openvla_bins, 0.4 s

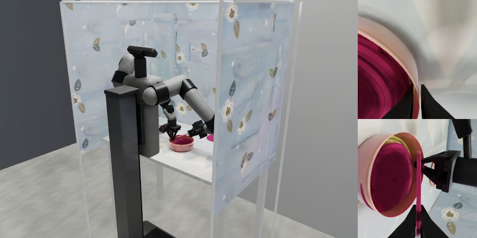R 72 83 1901, -66 27 70, -35 -94 2, 4. L -43 125 2019, 1 94 34, -76 -22 61, 9. Camera 852, 0 -94 -34

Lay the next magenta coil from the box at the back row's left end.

141 113 163 130 148 135 10 127 106 122 128 126 128 84
